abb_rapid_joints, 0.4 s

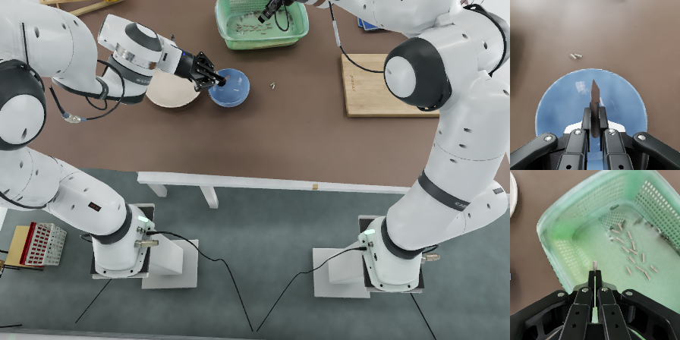R joints 20 27 8 -93 27 138 -54, 634 8 126, 11 48 -87, 91 -40 -11, 4. L joints -29 -8 5 -148 -77 135 125, 415 126 88, 7 -76 -64, -100 -9 1, 11. Camera -199 -11 923, 37 2 -93, 5 -100 0
T_ROB_R: MoveAbsJ [20.4,27.4,8.0,-93.4,27.2,137.9,-53.8], vmax, fine, tool0;
T_ROB_R: g_MoveTo 3.7;
T_ROB_L: MoveAbsJ [-29.0,-8.1,4.5,-147.8,-76.7,134.9,124.6], vmax, fine, tool0;
T_ROB_L: g_MoveTo 10.8;

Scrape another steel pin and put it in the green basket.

T_ROB_R: MoveAbsJ [24.6,38.5,3.7,-83.4,22.0,140.0,-41.8], vmax, fine, tool0;
T_ROB_R: g_MoveTo 0.3;
T_ROB_L: MoveAbsJ [-29.0,-8.1,4.5,-147.8,-76.7,135.0,124.6], vmax, fine, tool0;
T_ROB_L: g_MoveTo 0.0;
